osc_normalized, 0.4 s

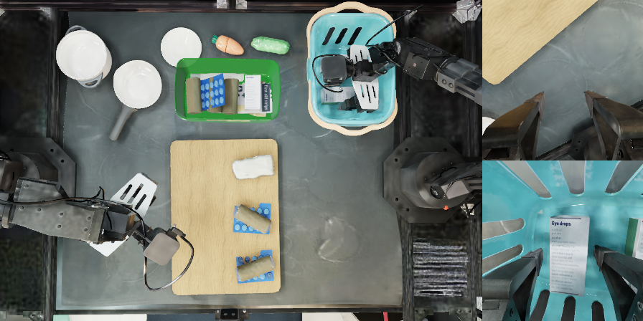R 203 -263 23, -20 30 -93, 98 9 -18, 55. L -52 183 154, -2 -2 -100, -82 57 1, 44. Camera 16 -9 868, 4 -2 -100, 0 -100 2

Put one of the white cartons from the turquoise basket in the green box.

[0.000, 0.000, 0.000, 0.000, 0.000, 0.000, -0.59, -0.002, 0.001, -0.004, 0.000, 0.000, 0.000, -0.36]
